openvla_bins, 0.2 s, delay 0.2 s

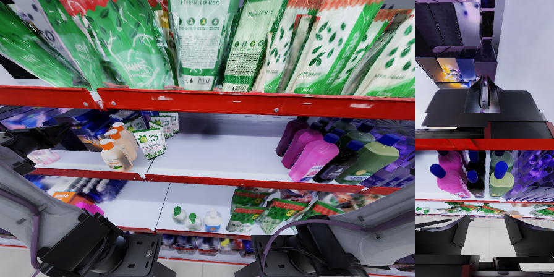R 513 71 254, -1 -6 100, 100 2 1, 87. L -557 -48 450, -13 -61 78, 2 -79 -62, 9. Camera 417, 1 -79 -61

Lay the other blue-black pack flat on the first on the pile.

128 128 128 128 128 128 255 129 122 134 129 128 128 23
